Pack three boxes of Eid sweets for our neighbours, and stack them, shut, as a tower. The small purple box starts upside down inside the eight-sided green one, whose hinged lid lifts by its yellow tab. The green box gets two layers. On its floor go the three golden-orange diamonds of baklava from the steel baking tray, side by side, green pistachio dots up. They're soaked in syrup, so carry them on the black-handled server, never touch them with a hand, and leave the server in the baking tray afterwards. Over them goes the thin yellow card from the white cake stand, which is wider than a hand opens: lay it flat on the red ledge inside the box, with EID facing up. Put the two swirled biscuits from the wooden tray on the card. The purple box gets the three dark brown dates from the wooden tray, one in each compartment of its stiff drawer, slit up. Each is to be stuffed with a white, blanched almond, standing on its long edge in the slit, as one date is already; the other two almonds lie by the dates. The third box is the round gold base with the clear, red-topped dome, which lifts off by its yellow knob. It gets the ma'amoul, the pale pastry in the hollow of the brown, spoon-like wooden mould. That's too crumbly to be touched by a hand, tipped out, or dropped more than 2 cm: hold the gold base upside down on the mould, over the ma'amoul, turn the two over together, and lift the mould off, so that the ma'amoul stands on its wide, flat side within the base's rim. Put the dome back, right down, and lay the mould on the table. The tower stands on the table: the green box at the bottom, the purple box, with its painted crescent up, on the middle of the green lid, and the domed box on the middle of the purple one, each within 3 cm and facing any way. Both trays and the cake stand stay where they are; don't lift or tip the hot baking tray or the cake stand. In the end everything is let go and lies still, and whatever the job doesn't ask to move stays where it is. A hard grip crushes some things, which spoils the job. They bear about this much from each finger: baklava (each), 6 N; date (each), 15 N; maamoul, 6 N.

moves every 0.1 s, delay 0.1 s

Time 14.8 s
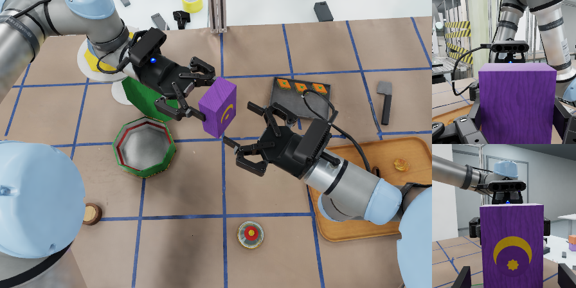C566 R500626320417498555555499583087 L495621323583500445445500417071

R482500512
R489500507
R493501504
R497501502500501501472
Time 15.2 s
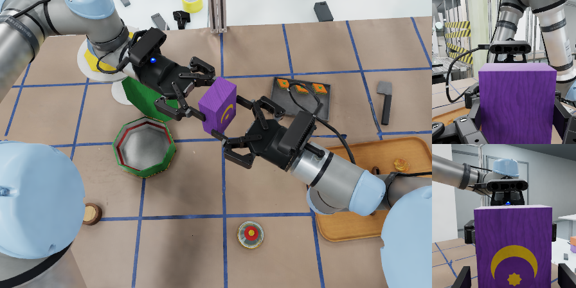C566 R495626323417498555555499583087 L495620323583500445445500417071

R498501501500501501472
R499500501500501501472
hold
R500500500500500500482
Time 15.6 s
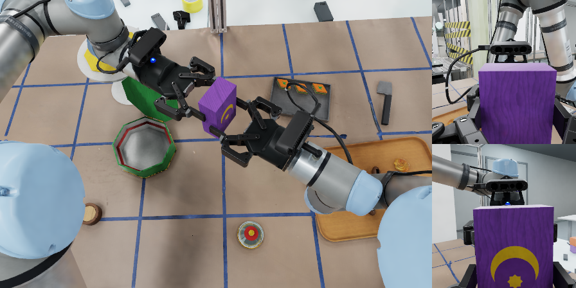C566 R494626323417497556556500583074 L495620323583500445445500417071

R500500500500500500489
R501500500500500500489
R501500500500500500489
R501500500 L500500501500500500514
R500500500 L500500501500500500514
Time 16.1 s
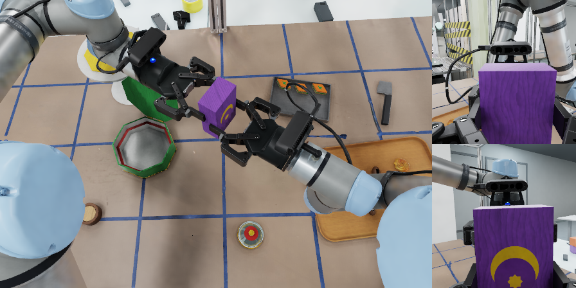C566 R494626323417497556556500583071 L495620323583500445445500417071

L500500501500500500514
L500500501500500500514
R508503494499499498490 L490500507500500500512
R516506488499499496490 L480501513
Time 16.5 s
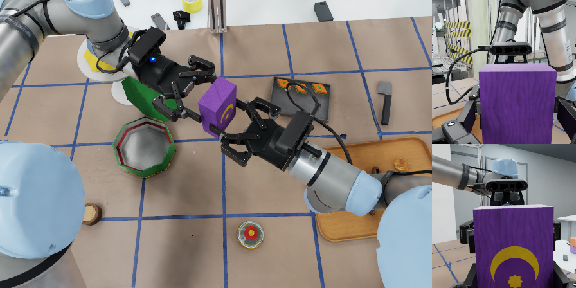C566 R494626324417497556556500583071 L495620323583500445445500417085

R516514486496496488490 L464502524500499502500
R514522485495494480490 L451502532500498504500
R508527488493492475490 L441503542500493511460
R502531490492491472490 L434504549500488517460
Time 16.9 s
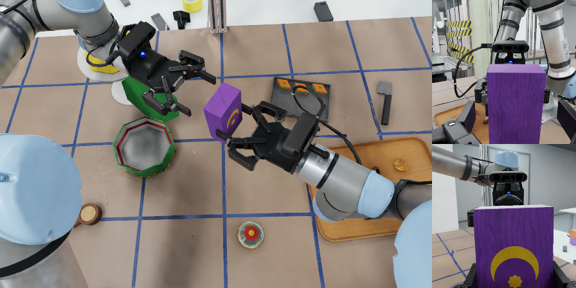C566 R498629321416506554554497584071 L488620328584501446446500416085

R499534491491490470490 L431505553500483524460
R496536491491489468490 L431505555500478530490
R495540491490488465490 L431505556500476534465
R494543490489487463490 L432506557500474536480
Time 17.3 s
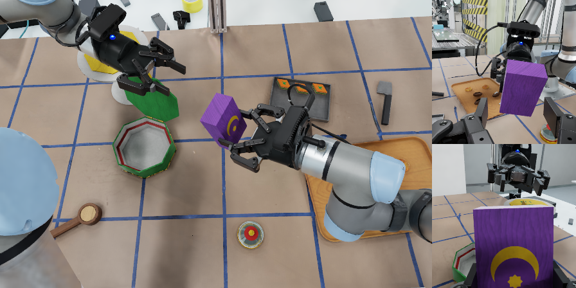C566 R498636320417530547546491588071 L472622340588517456457491410053

R494546490489487461490 L432508557500473538494
R495549490488486459490 L432509557501472538500
R495551489488486458490 L431512557501472538500
R496553490488486458490 L431515558501472538500
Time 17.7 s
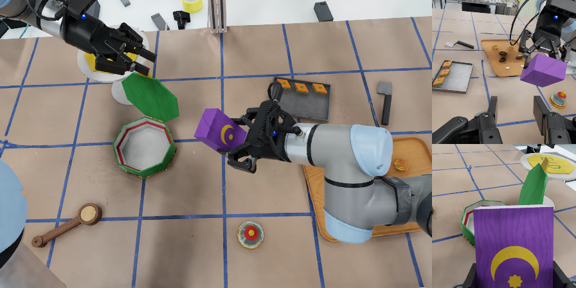C566 R496648319427559534534488593071 L456624353586544475481481404040

R496554490488486458490 L431519558501472538500
R496556491488486458490 L430522558501472538500
R496558492488486457490 L430525558501471539500
R496559492488486457490 L430527557501471539500
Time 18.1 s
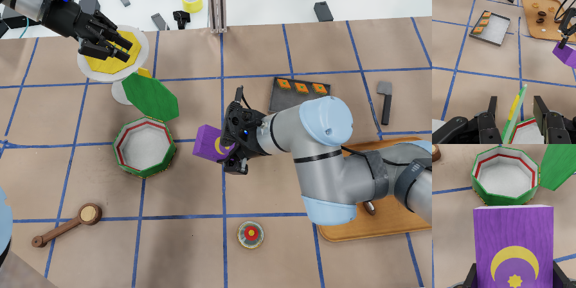C566 R495661317449584520519488598071 L440629367571570493509481402040

R497562493488486458490 L430529557501472539500
R497565493489487460490 L431530557502472538500
R497565495491489467490 L437528552501475534500
R498564496493491473490 L444525546502478531500
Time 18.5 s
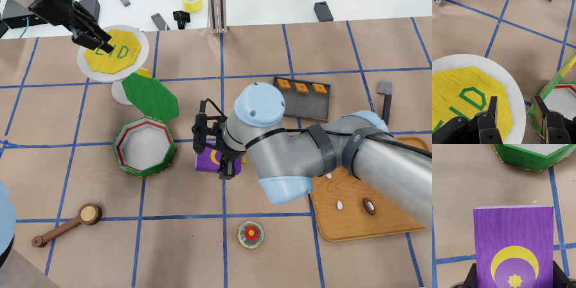C566 R494676315480598506505494600071 L423636380545589507536489408040

R498558497495494481490 L460518533501484522500
R499552498497496488490 L475512522501490514500
R499539499498498493490 L486507512501494508500
R499527499499499497490 L494504506500497504500
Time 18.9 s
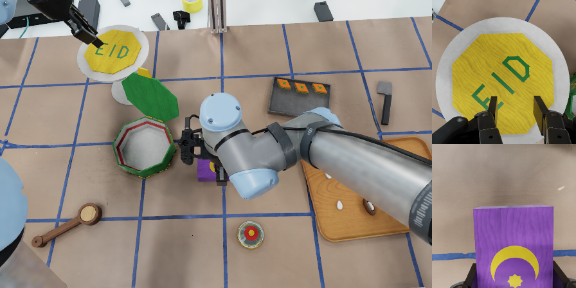C566 R494690314498600501498499600071 L412640389524596513551499414040

R499516500 L497502503
R499509500 L499502502
R500505500500499499514
R500503499500499499513
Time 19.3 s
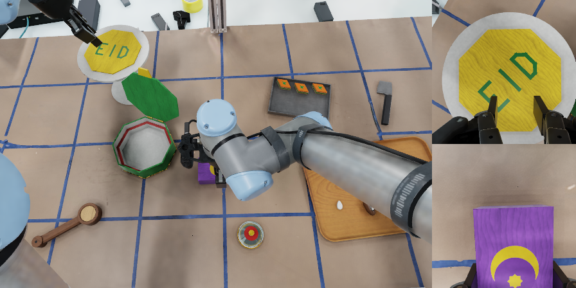C566 R494695314499600500498500600071 L411641390521597513553500415040

R500501499500499500513
R500500499500500500513
R500500500500500500511
hold
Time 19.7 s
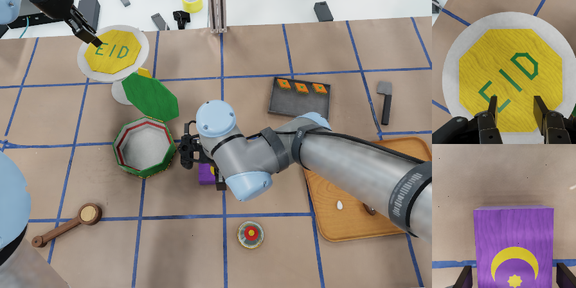C566 R494696314500600500497500600085 L411641391521597513553500415040

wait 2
R500488500
R500476500
R511458504501504501460
R521443509503509503460
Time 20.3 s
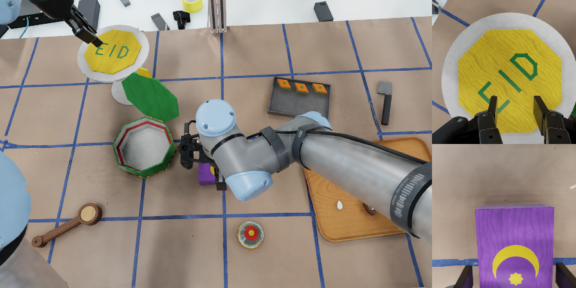C566 R494694314500600500497500600084 L411641390522597513552500415040

R544449517506517505460
R563458524509525507490
R579472529511531509467
R588481533513535510483
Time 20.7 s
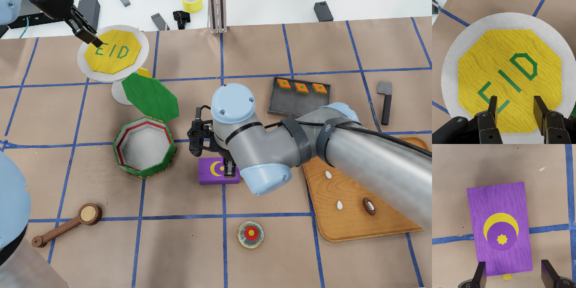C566 R503682318497600504509496599052 L411641390522597513552500415040

R593487535514537511500
R596490535514538511500
R597492536514538511500
R598494536514538511500
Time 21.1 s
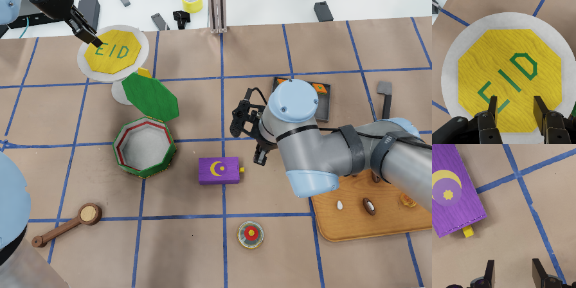C566 R527679327491598519543487589042 L411641390522597513553500415040

R598496536514538511500
R598498536514538511500
R598500535514538511500
R598502535514538511500
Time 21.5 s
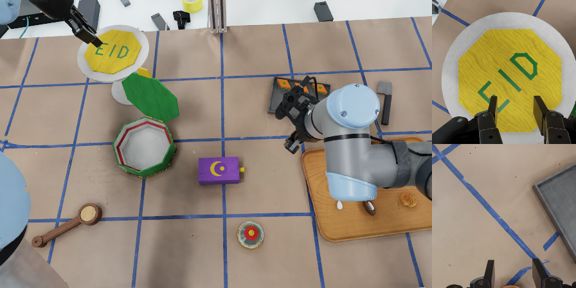C566 R548678335490595531567483573042 L411641390522597513553500415040

R599504535514538511500
R599507535514538511500
R599510535513538511500
R599511535513538511500
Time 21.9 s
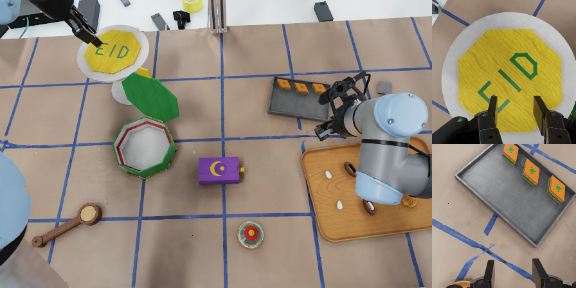C566 R571679343494589544587483546042 L411641390522597513553500415040

R599513534513538511500
R598514534513538511500
R598515534513538511500
R597514534514538511500
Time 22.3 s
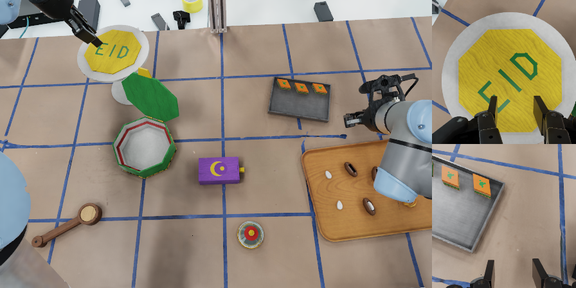C566 R594682352502584554598489515042 L411641390521597513553500415040

R588513531512534509500
R578512527511530508500
R556508519508521506500
R537505512505514504500
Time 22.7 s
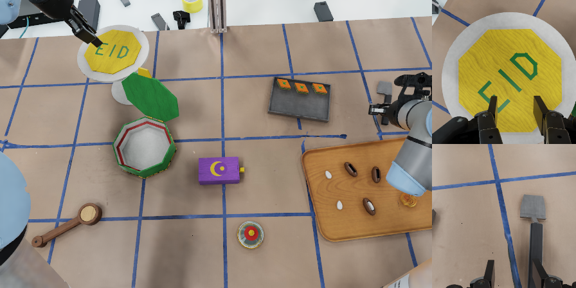C566 R615685359512579561599497485042 L411641390522597513553500415040

R521503507503508502500
R511501504502504501500
R506500502
R503500501
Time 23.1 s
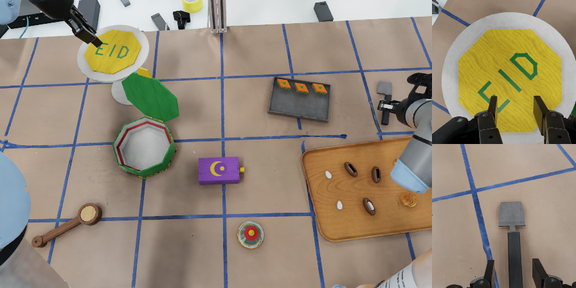C566 R622686361515577562597500476042 L411641390522597513553500415040

hold
hold
hold
hold
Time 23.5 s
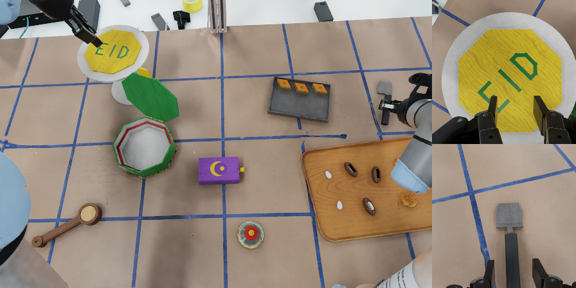C566 R623686362516576563597500476042 L411641390522597513553500415040

R500506503
R501513506
R503521510
R503527513
R503529511
R502528508
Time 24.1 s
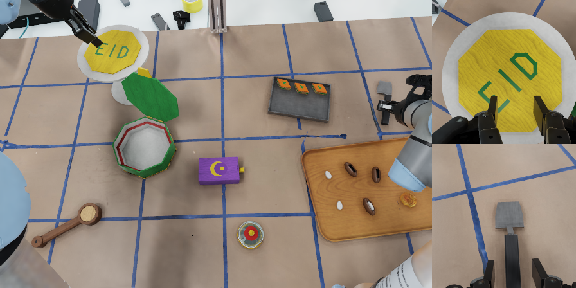C566 R623691364515576563597500476042 L411641390522597513553500415040

R501523505
R500517503
R500511501
R500506501
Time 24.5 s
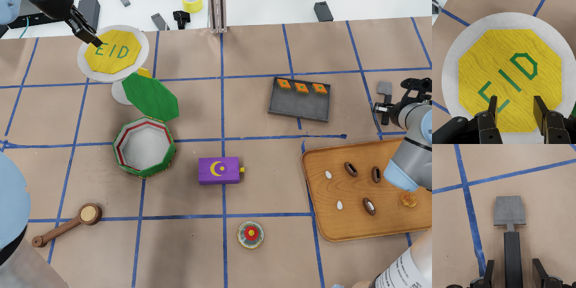C566 R624696365515576563597500476042 L411641390522597513553500415040

R500503500499500500463
R500501500499500500463
R499501500499500500463
hold
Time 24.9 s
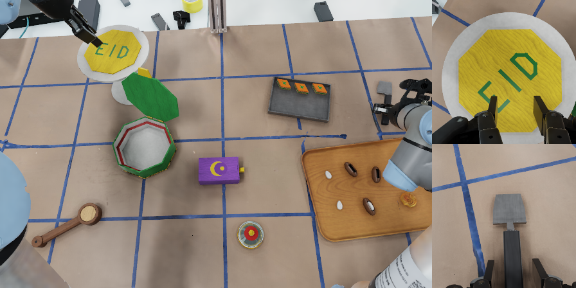C566 R624697365515577562597500476037 L411641390522597513553500415040

R499500500500499500473
R500499500500500500486
R500499500500500500486
R500488500500500500486
R500476500
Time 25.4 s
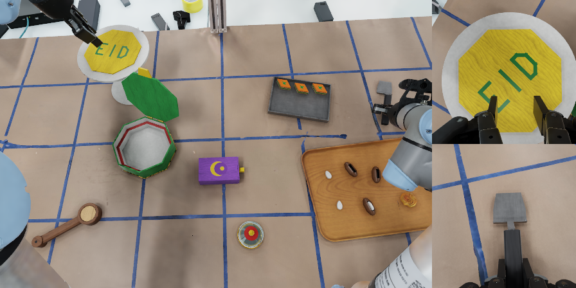C566 R624698365515577562597500476019 L411641390522597513553500415040

R488461499499500500490
R476449498498500500490
R453452495495499501490
R434458493493499502490
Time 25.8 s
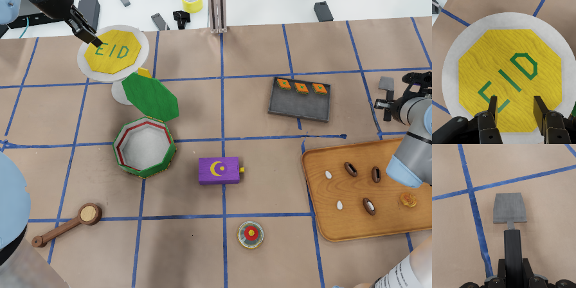C566 R621690365515578561597500476019 L411641390522597513553500415040

R418467491491499502490
R409474490490499502490
R404479490490499502490
R401483489489499502490
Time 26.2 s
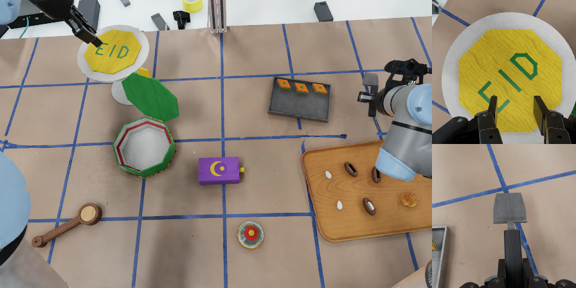C566 R603681364513582556597500477019 L411641390522597513553500415040

R400488489489499502490
R399492489489499502490
R399497489489499502490
R398501489489499502490
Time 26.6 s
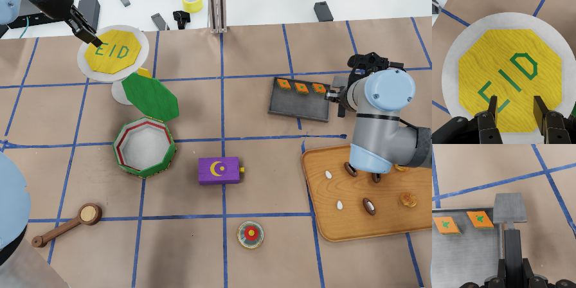C566 R579678361511587548598500478019 L411641390522597513553500415040

R399505489489499502490
R401508489489500502490
R412509490490500502490
R423509491492500502490
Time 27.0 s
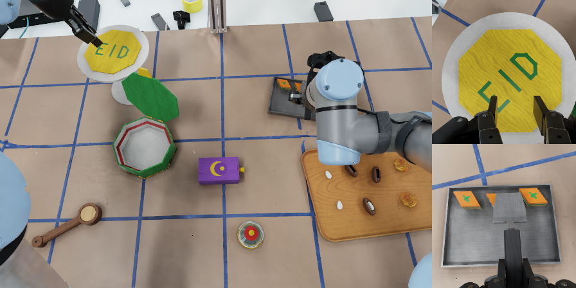C566 R555679359509591540598500479019 L411641390522597513553500415040

R446506494494500501490
R466505496496500501490
R481503498
R491502499
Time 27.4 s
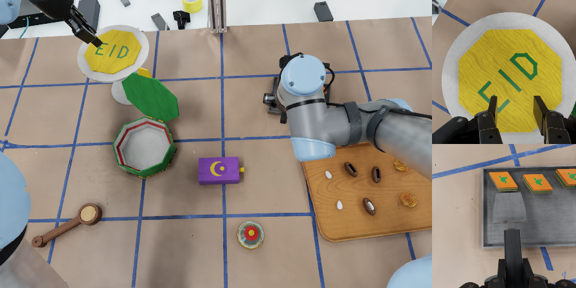C566 R541680357508594534598500479019 L411641390522597513553500415040

R496501500
R498501500
hold
hold
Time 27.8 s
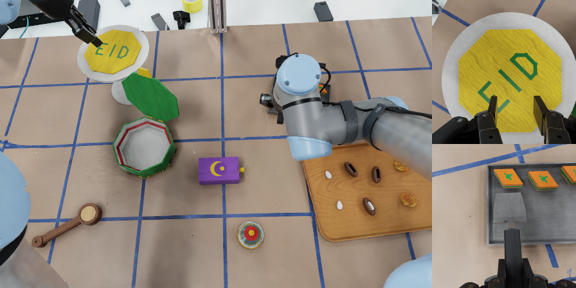C566 R539681357507594534598500479019 L411641390522597513553500415040

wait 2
R502510504
R503519507
R503526510
R504531510501501501490
R503527510
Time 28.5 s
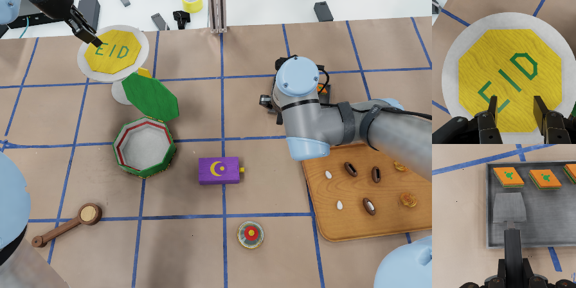C566 R539684358507594534598500479019 L411641390522597513553500415040

R503522510
R503515511
R504509513
R504505516
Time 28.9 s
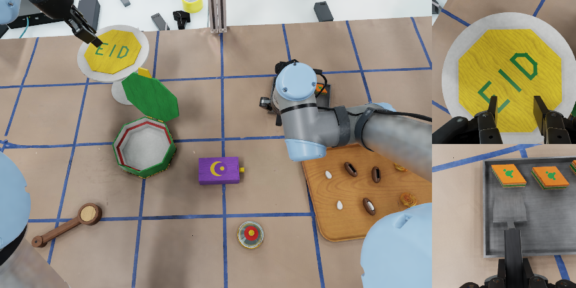C566 R540690361507594534598501478019 L411641390522597513553500415040

R504502518
R504501519
R504500519
R505500519
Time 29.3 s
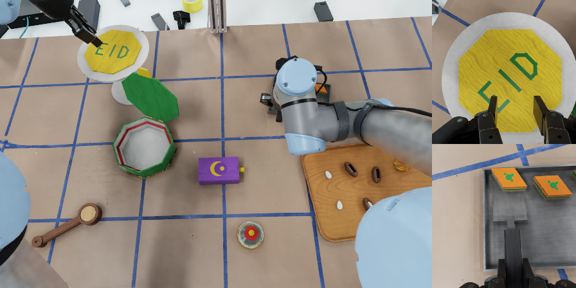C566 R541691365507594534598501478019 L411641390522597513553500415040

R505500519
R504500516
R503500513
R502500508
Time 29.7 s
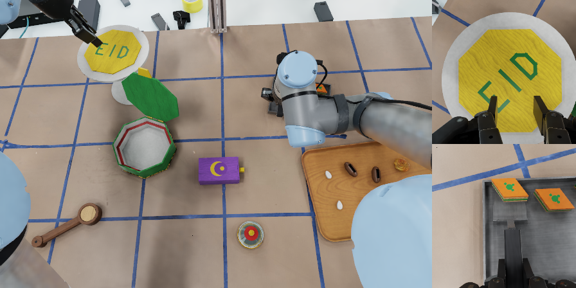C566 R541691369507594534598501478019 L411641390522597513553500415040

R502500505
R501500502
hold
hold
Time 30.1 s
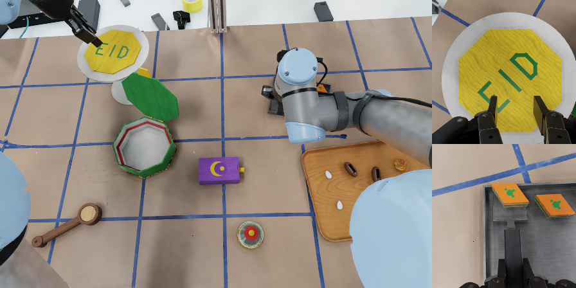C566 R542691371507594534598501478019 L411641390522597513553500415040

hold
R500493496506500498490
R499485492512500497490
R497471487514499496490
R495457483515499497490
R483455472512497498490
R472456462509494499490
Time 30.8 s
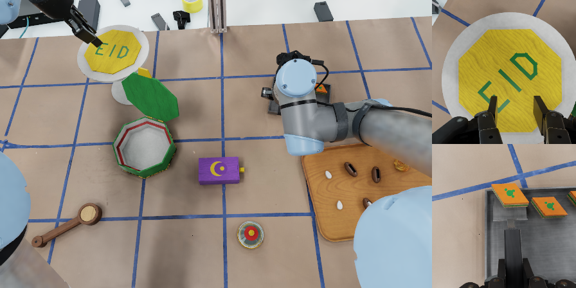C566 R541686368509590543598500479019 L411641390522597513553500415040

R460464451506491499490
R451470444503489500490
R445476439502488500490
R442479436501487500490
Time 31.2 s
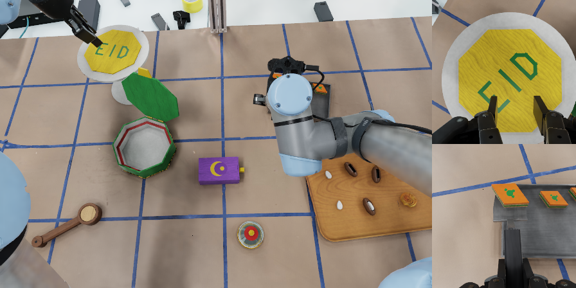C566 R533677358507587549599501485019 L411641390522597513553500415040

R440482436500486500490
R438483436500486500490
R435485439500486500490
R432486441500486500490
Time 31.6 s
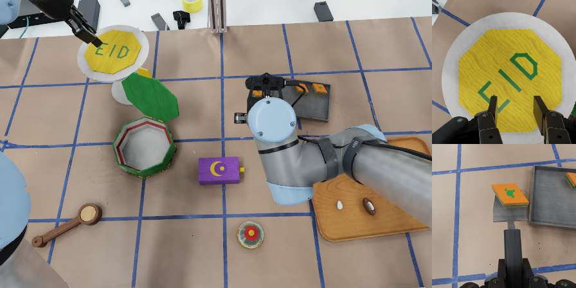C566 R518672343501587550600501496019 L411641390522597513553500415040

R429489445500486500490
R426491449500485500490
R423493454500485500490
R420495459501485500490
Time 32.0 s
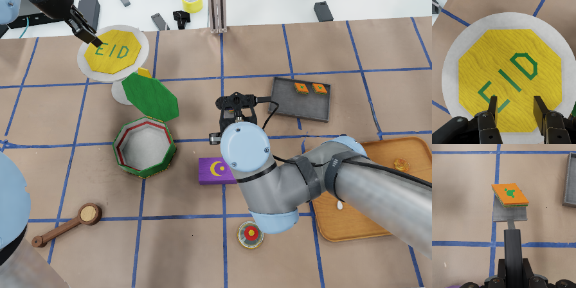C566 R502670330495587549600501508019 L411641390522597513553500415040

R417498464501486500490
R415501468500486500490
R413503473500486500490
R412504476500486500490
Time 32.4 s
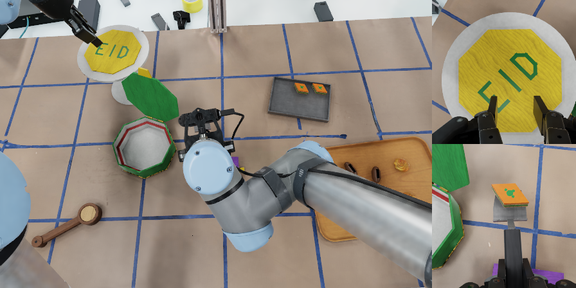C566 R482669321489587549598501520019 L411641390522597513553500415040

R412505478500486500490
R412506479500486500490
R417509487499487500490
R421511496499488499490
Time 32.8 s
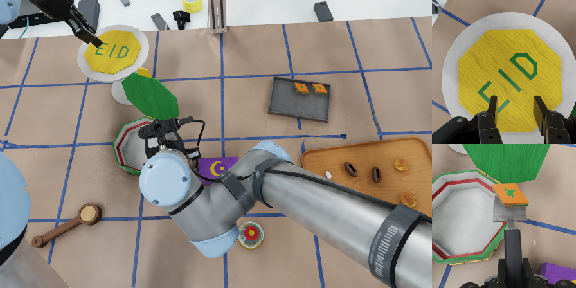C566 R461670316484587547595501531019 L411641390522597513553500415040

R437513508498491499490
R452515519497494499490
R469512518497497499490
R482508514
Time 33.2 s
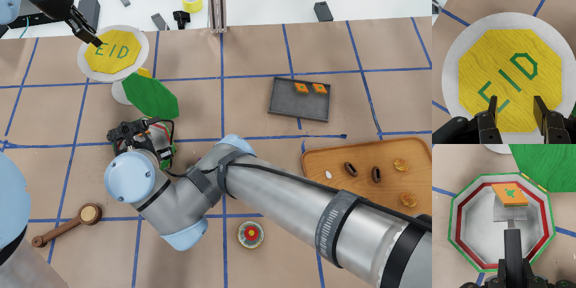C566 R445673317481588544592501539019 L411641390522597513553500415040

R491505508
R496502504
R498501502
hold
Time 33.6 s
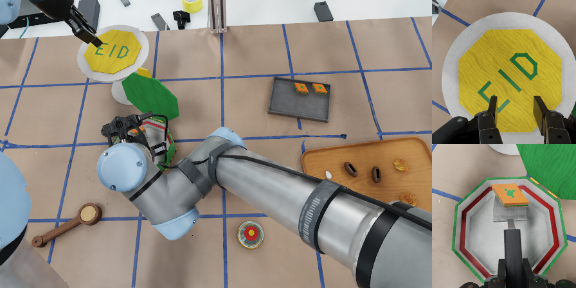C566 R442675320481588543592501540019 L411641390522597513553500415040

hold
hold
hold
R499502502494500497490
R498505504487500494490
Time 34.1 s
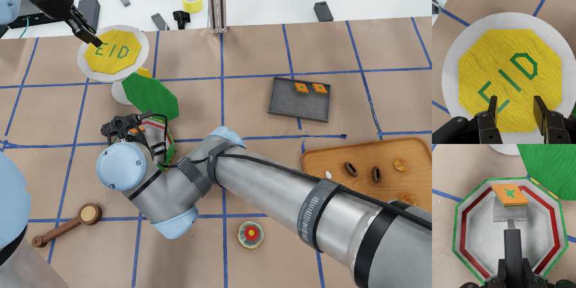C566 R442675320481589542592501540019 L411641390522597513553500415040

R496508507481500491490
R495509508476500489490
R495515509475500488490
R496520509475500488490
